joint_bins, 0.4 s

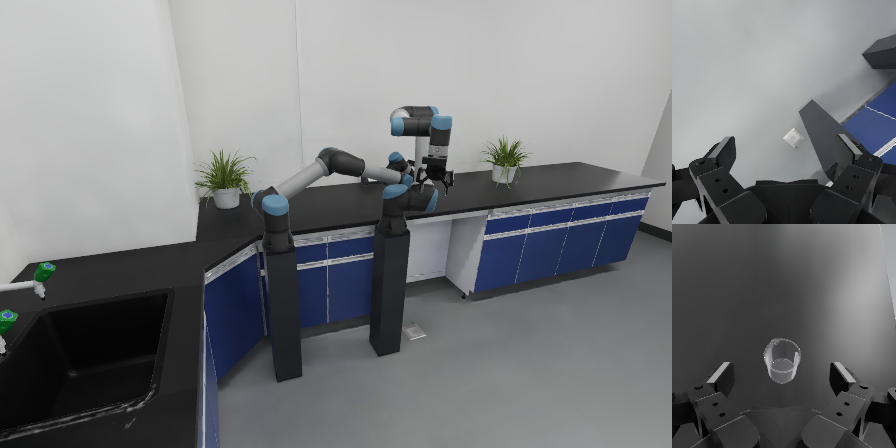R joints -77 -24 44 -155 -91 0, -350 648 117, -15 70 -70, 98 22 1, 85. L joints -204 -117 116 -90 -90 19, 329 299 316, 1 -1 -100, -68 -74 0, 85. Camera 1490 -500 757, -87 29 -39, 31 95 0

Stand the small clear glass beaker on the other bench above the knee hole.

128 128 129 128 128 128 254 128 128 128 128 128 128 255
